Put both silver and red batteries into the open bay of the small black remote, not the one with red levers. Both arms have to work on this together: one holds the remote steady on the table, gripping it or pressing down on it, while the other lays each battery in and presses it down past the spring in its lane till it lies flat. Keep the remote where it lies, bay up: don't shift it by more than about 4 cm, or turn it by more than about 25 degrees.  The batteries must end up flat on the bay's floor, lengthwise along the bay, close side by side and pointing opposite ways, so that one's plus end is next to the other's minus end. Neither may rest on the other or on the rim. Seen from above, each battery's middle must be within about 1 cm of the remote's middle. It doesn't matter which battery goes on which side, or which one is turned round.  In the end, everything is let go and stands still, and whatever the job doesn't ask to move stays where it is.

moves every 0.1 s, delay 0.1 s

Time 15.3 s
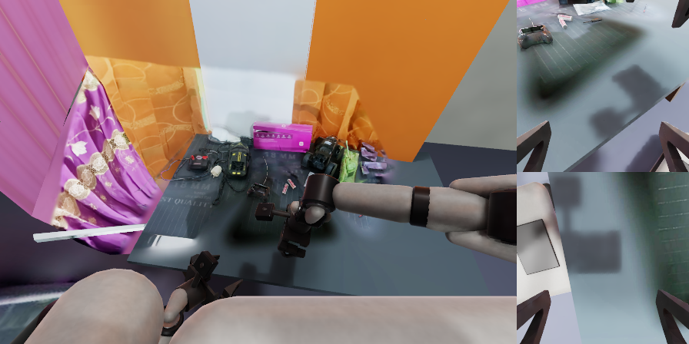C547 R521660338482598505526500597089e586568294 L482666321565540564570500429089e427590227

B519503500
B519503500
B519503500
B519503500
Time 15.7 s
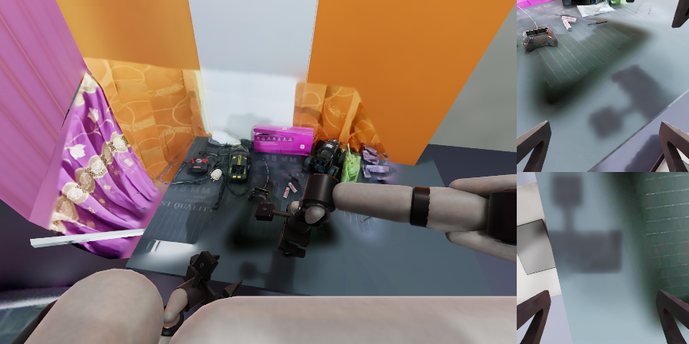C547 R521660338482598505526500597089e586568294 L482666321565540564570500429089e427590227

B519502500
B519502500
B519502500
B519503500
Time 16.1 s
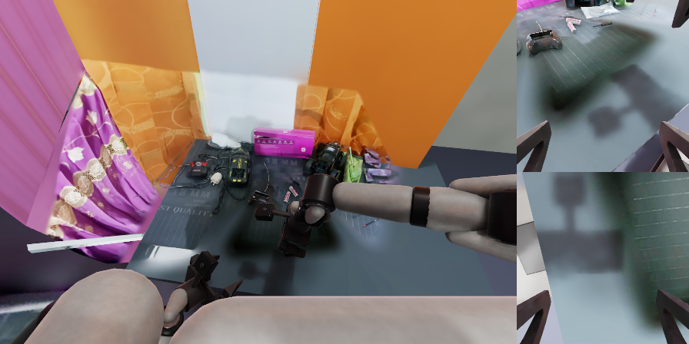C547 R521660338482598505526500597089e586568294 L482666321565540564570500429089e427590227

B519503500
B519503500
B519503500
B519503500
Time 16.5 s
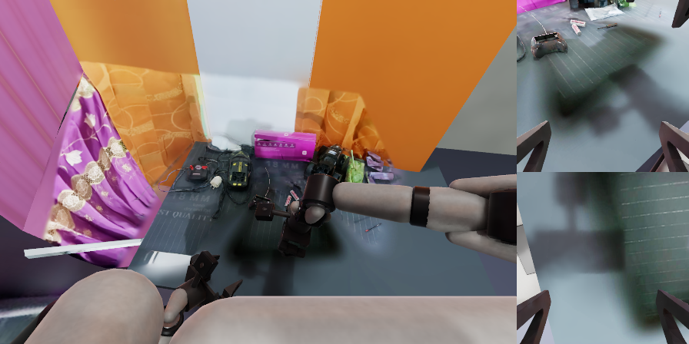C547 R521660338482598505526500597089e586568294 L482666321565540564570500429089e427590227

B518503500
B518503500
B518502500
B519502500
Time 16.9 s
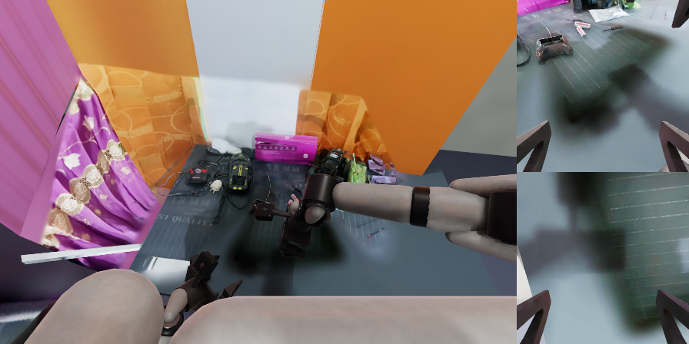C547 R521660338482598505526500597089e586568294 L482666321565540564570500429089e427590227

B519502500
B519503500
B519503500
B519503500
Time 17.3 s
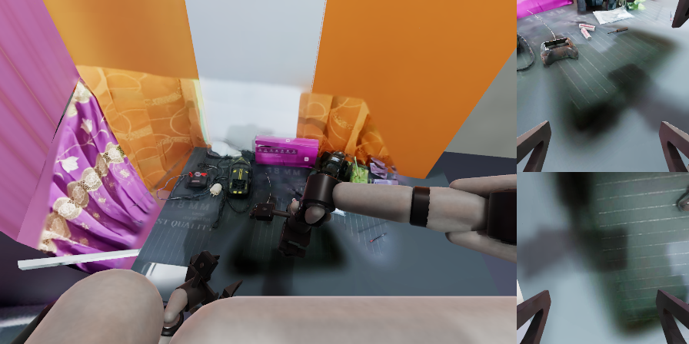C547 R521660338482598505526500597089e586568294 L482666321565540564570500429089e427590227

B519503500
B519503500
B519503500
B519503500
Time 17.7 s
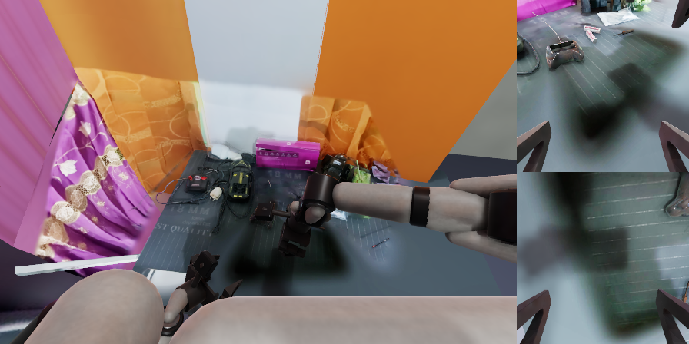C547 R521660338482598505526500597089e586568294 L482666321565540564570500429089e427590227

B519502500
B519502500
B519502500
B519503500
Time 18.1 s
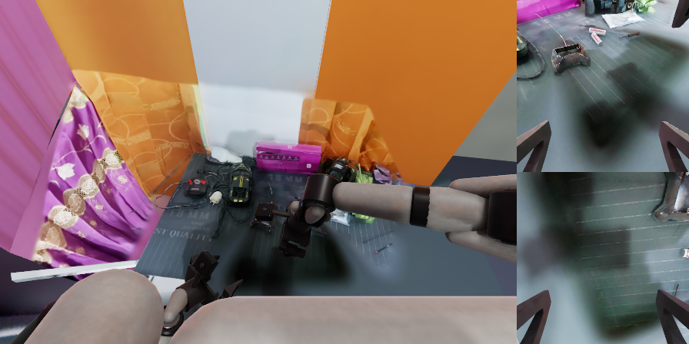C547 R521660338482598505526500597089e586568294 L482666321565540564570500429089e427590227

B519503500
B519503500
B519503500
B519503500
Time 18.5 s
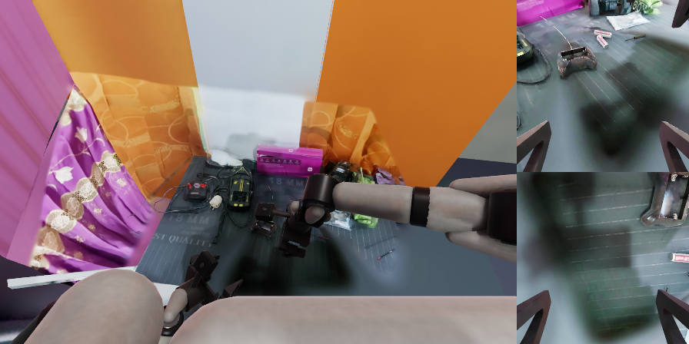C547 R521660338482598505526500597089e586568294 L482666321565540564570500429089e427590227

B518503500
B518503500
B519502500
B519502500
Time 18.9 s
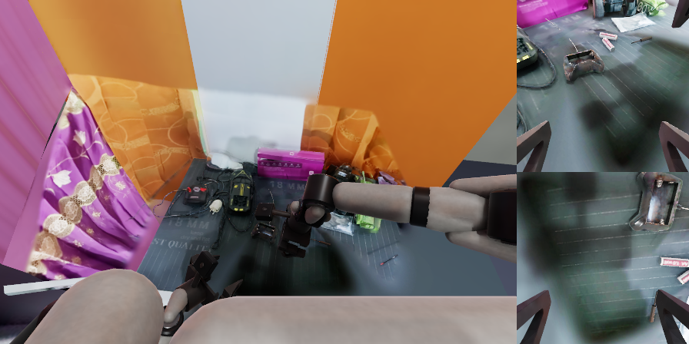C547 R521660338482598505526500597089e586568294 L482666321565540564570500429089e427590227

B519502500
B519503500
B519503500
B519503500
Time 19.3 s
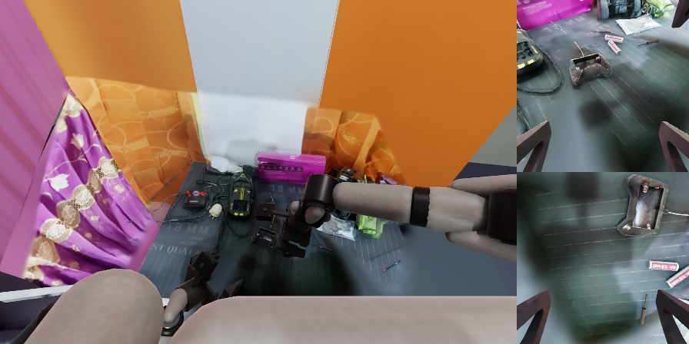C547 R521660338482598505526500597089e586568294 L482666321565540564570500429089e427590227

B519503500
B519503500
B519503500
B519503500
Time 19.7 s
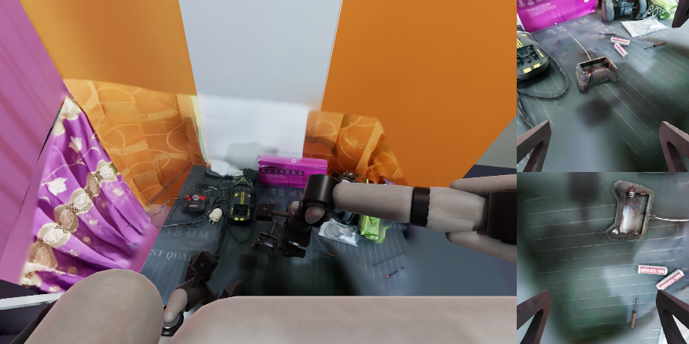C547 R521660338482598505526500597089e586568294 L482666321565540564570500429089e427590227

B519502500
B519502500
B519502500
B519503500
